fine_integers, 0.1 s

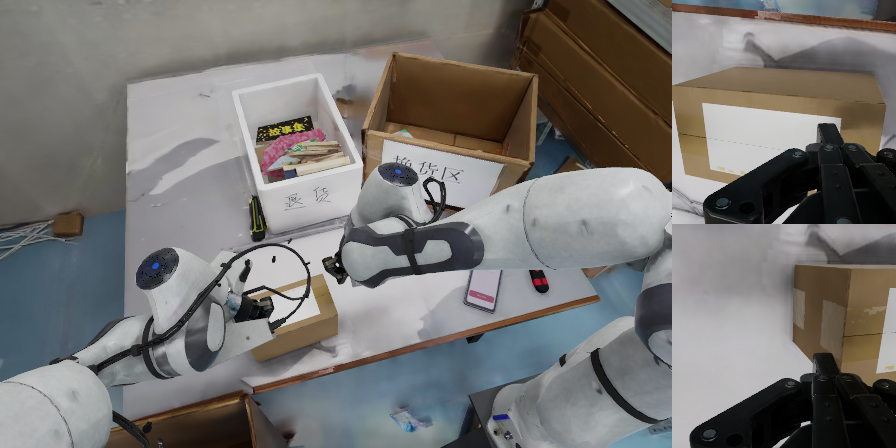R 365 -61 169, -2 27 -96, -8 96 27, 1. L 302 132 176, 3 -30 -95, -8 95 -30, 0. Camera -38 62 1032, 53 -15 -84, -27 -96 0
36473,-6143,16882,1288,-31014,-4341,66,30216,13231,17643,-1229,30891,-4773,11

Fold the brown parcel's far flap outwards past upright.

36772,-5695,16372,1193,-30975,-4278,0,30320,12924,17740,-1110,30865,-4893,46
